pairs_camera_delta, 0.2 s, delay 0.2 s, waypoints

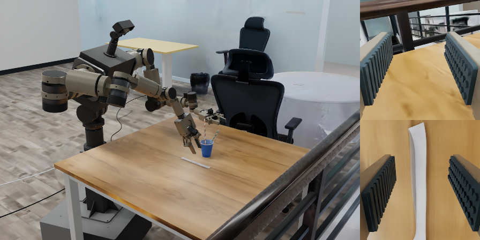R 80 140 1849, 39 84 38, -62 55 -56, 39. L 227 9 2103, 45 23 -86, -87 31 -38, 40. Camera 869, 0 -94 -34

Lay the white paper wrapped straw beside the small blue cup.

done
